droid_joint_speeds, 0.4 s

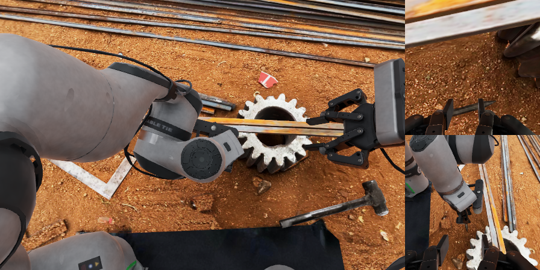R joints -10 -35 -11 -150 35 98 -120, 326 -184 349, 1 69 -72, 100 0 1, 50. L joints 29 9 -54 -159 79 168 -96, 314 12 54, 24 -2 -97, -9 -100 -1, 38. Camera 112 -5 860, 33 5 -94, 16 -99 0

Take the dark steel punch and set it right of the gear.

[0.00, 0.00, 0.00, 0.00, 0.00, 0.00, 0.00, 0.44, 0.30, 0.04, -0.04, -0.10, -0.11, 0.24, 1.53, 0.57]
